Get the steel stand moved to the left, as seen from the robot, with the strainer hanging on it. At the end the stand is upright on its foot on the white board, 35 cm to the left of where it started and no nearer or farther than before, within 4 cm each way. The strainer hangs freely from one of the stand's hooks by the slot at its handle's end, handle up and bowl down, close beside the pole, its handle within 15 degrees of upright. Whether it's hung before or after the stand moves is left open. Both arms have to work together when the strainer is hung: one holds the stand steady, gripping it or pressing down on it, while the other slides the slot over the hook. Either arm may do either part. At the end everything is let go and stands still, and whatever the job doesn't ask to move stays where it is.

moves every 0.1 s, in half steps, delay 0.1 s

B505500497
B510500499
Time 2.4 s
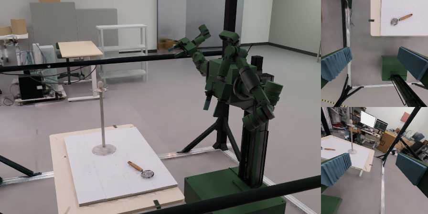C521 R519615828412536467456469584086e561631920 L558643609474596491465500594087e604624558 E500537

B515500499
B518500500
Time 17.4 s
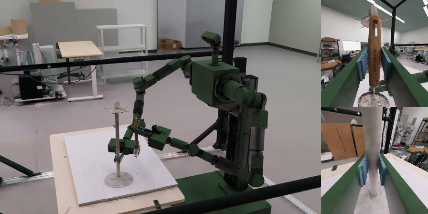C521 R445711617484516403401498516017e466663763 L470667617406475523524499597022e614720588 E500537

Re500510504
R500504500
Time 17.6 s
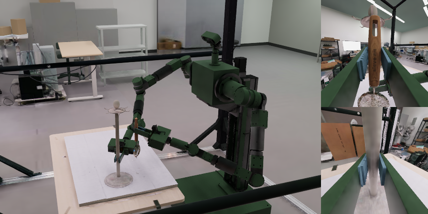C521 R445711617484516403401498516017e466664763 L470667617406475523524499597022e614720588 E500537

hold
hold
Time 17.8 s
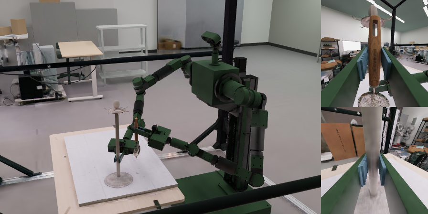C521 R445711617484516403401498516017e466664763 L470667617406475523524499597022e614720588 E500537

L500492500
L498484499
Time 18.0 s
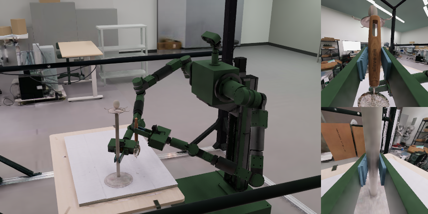C521 R445711617484516403401498516017e466664763 L470667617406475523524500597022e613720588 E500537

L497464497501500496490
L495448496
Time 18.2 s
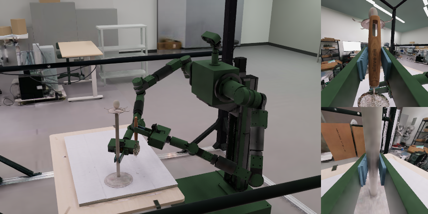C521 R445711617484516403401498516017e466664763 L469664617406475523523499597022e612719587 E500537

L491450496499500497490
L488458498
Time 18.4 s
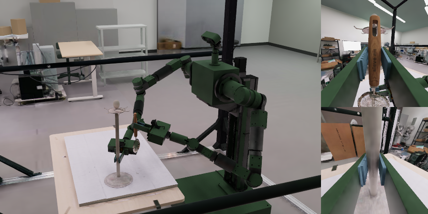C521 R445711617484516403401498516017e466664763 L469659616406476523523499597022e609716583 E500537

L489470500
L489484502
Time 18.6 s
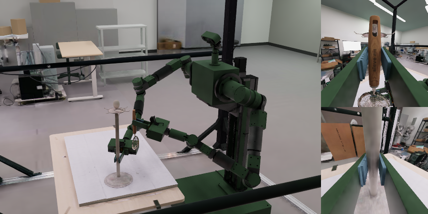C521 R445711617484516403401498516017e467664763 L467655616405477523523499597022e606714580 E500537

L493494502
hold
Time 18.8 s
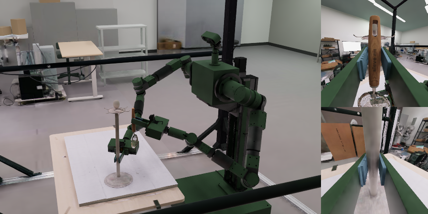C521 R445711617484516403401498516017e467664763 L466653616406477523524500597022e605714580 E500537

hold
hold
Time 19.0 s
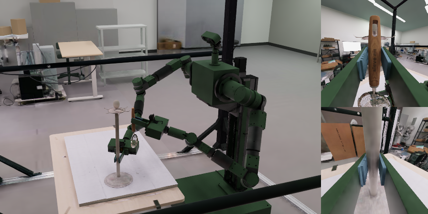C521 R445711617484516403401498516017e467664763 L466653616405477523524499597022e604714580 E500537

L495502502
L489502502
L484500503
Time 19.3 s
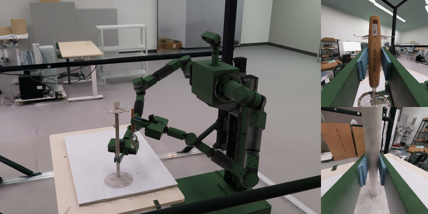C521 R445711617484516403401498516017e467664763 L465654616405477523523499597022e603714580 E500537

L483500504
L483500504
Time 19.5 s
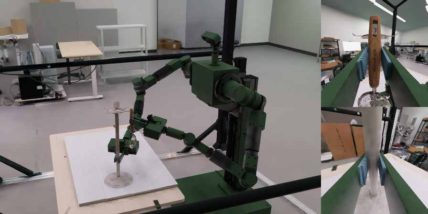C521 R445711617484516403401498516017e467664763 L464654617405477523524499597022e602714580 E500537

L483500504
L484502503
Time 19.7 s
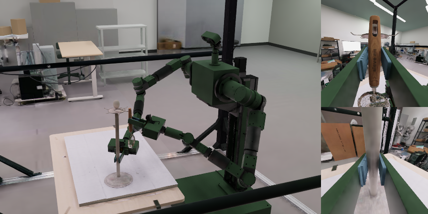C521 R445711617484516403401498516017e467664763 L462654617405477523524499597022e600714581 E500537

L484504503
L490508503
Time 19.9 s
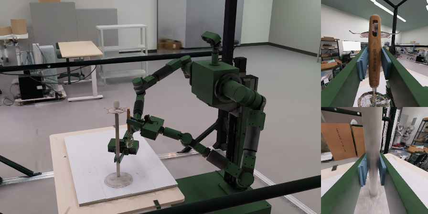C521 R445711617484516403401498516017e467664763 L460654617405477522523499597022e599714581 E500537

L495512502
L497512501
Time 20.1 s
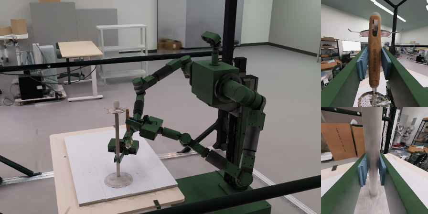C521 R445711617484516403401498516017e467664763 L460655617405477523524499597022e598715582 E500537

L497512501
L500506500
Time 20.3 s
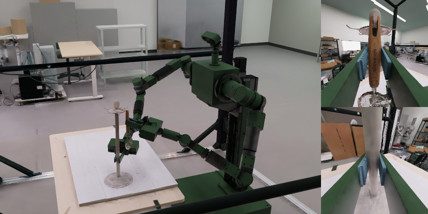C521 R445711617484516403401498516017e467664763 L459656618406477523524499597022e599715582 E500537

hold
hold
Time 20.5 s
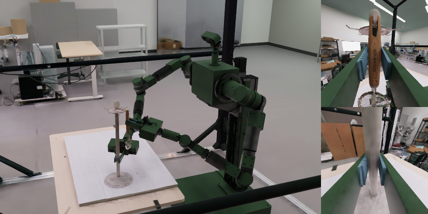C521 R445711617484516403401498516017e467664763 L459656618406476523524499597022e599715583 E500537

hold
L500502500501500498518
L500500500501500498518
L500500500500500500513
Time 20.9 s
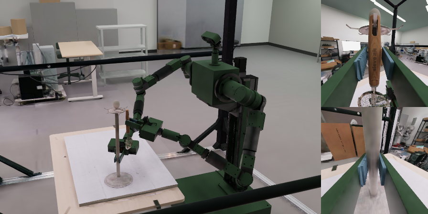C521 R445711617484516403401498516017e467664763 L459657618405477523524499597039e599715583 E500537

hold
hold
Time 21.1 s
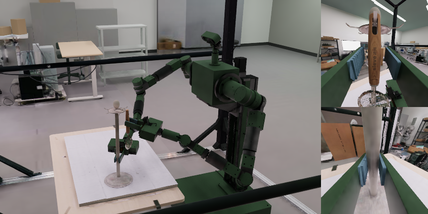C521 R445711617484516403401498516017e467664763 L459657618405477523524498597039e599715583 E500537

hold
L513502499500500500505
L526502495500500500505
R500500500500500500524 L559506486500500500515
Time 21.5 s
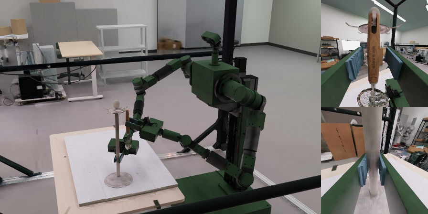C521 R445711617484516403401498516017e467664763 L461657618405477523524498597042e601715583 E500537

R500500500500500500524 L587510479500500500514
R501498509500500500519 L589514480499500497515
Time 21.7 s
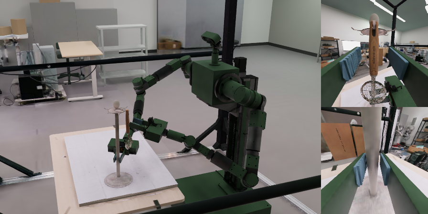C521 R445711617484516403401498516033e466664764 L468658616405477523524499597053e608715581 E500537

R504498518 L580512480499500497511
R504494540500500500511 L556508487500500500508
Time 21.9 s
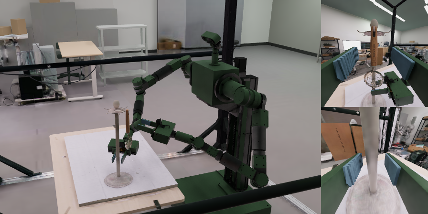C521 R446712619484517403401499516043e465663765 L479659614405478523524499597065e620714580 E500537

R507488556500500500510 L534508494500500500505
R508486571500502500515 L516504497
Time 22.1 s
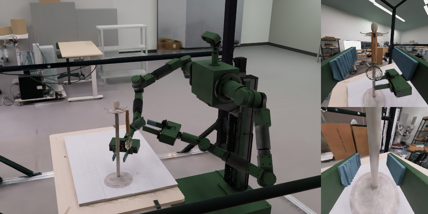C521 R447711623484517403401499516051e463660768 L482659613405478523524499597068e624713580 E500537

R508486580500502500512 L504500500
R506488569500500500511e469476561
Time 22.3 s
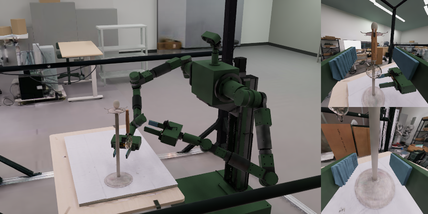C521 R448710630484517403401499516063e459655773 L484660612405478523524498597068e626713580 E500537

R502490556500500500508e478486552
R501492537500500500505
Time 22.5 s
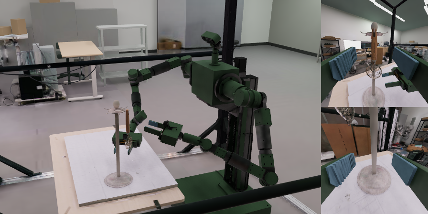C521 R449709637484517403401499516071e456653779 L483660612405478523524499597068e626713580 E500537

R500496523
R500498511
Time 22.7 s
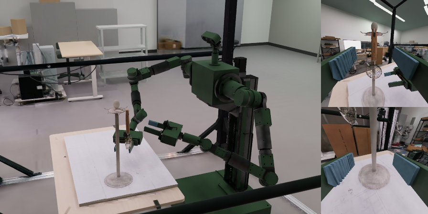C521 R449708640484517403401499516074e454652782 L483660613405478523524499597068e626713580 E500537

hold
hold
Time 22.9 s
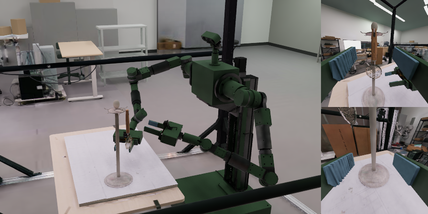C521 R449708641484517403401499516074e454651783 L483660613405478523524499597068e626713580 E500537

hold
hold
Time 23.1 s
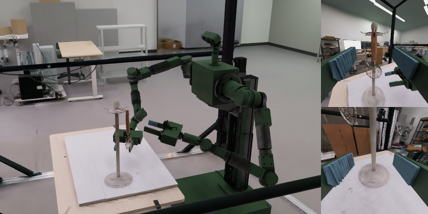C521 R449708641484517403401499516074e454651783 L483660613405478523524499597068e626713580 E500537

hold
hold
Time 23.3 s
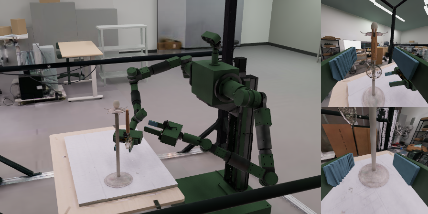C521 R449708641484517403401499516074e454651783 L483660613405478523524499597068e626713580 E500537

hold
hold
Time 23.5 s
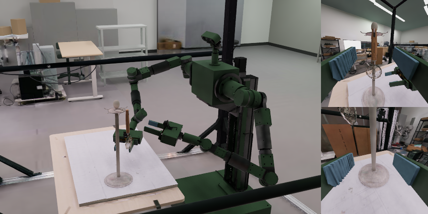C521 R449708641484517403401499516074e454651783 L483660613405478523524499597068e626713580 E500537

hold
hold
